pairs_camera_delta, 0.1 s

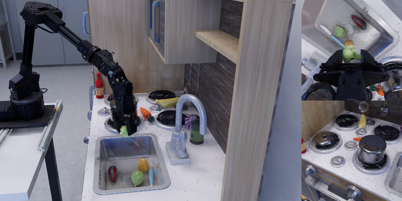R -70 75 800, 15 93 32, -70 -13 70, 41. Camera 457, 0 -92 -39

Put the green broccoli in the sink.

position x=-10 y=+28 z=-20 rotation rx=+1.0 ry=+0.2 rz=+3.2 grip=-41
